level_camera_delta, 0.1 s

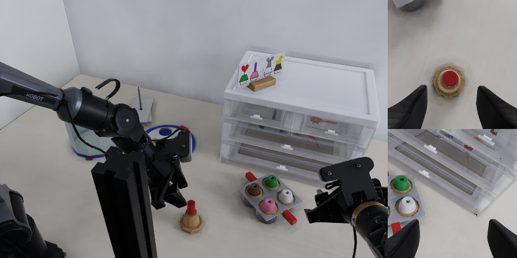R 282 489 423, 8 51 86, 95 -31 9, 63. L -28 541 461, 50 86 -1, -2 0 -100, 44. Camera 657, 0 62 78, 100 0 0

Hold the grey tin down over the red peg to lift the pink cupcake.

R475551525486473512489 L500500500500500500501
